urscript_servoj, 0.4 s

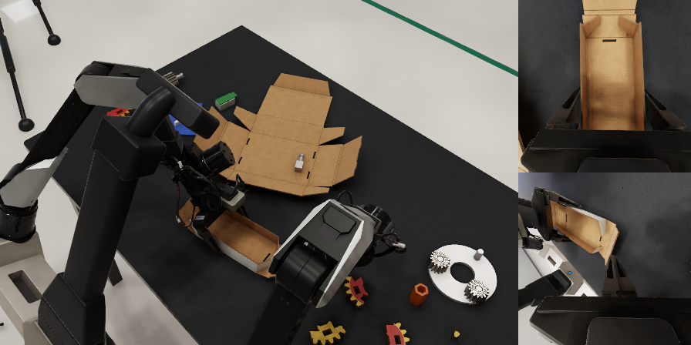R joints 5 97 -72 37 34 -18, 322 -188 69, -5 60 -80, 40 -72 -57, 0. L joints -47 109 -59 -15 -9 41, 289 -23 16, 9 -66 -74, -99 -15 1, 88. Camera -106 -516 964, 45 47 -76, 72 -69 0
servoj([0.0914, 1.6862, -1.2555, 0.6402, 0.5854, -0.3061]) # right
rq_move(255) # right
servoj([-0.8258, 1.9041, -1.0239, -0.2600, -0.1495, 0.7104]) # left
rq_move(23) # left

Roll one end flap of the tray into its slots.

servoj([0.0924, 1.8023, -1.1349, 0.4260, 0.6703, -0.1181]) # right
rq_move(51) # left
